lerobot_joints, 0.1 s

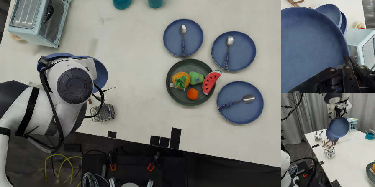R joints 32 -8 -24 -122 48 135 11, 596 182 382, 34 62 -70, 40 58 71, 4. Camera 421 -205 926, 13 15 -98, -2 -99 -15
{"j1.pos": 32.1, "j2.pos": -8.0, "j3.pos": -23.9, "j4.pos": -122.2, "j5.pos": 48.0, "j6.pos": 134.8, "j7.pos": 11.0, "grip.pos": 5}

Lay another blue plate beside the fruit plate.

{"j1.pos": 29.5, "j2.pos": -7.1, "j3.pos": -25.8, "j4.pos": -118.1, "j5.pos": 40.7, "j6.pos": 125.0, "j7.pos": 14.3, "grip.pos": 0}
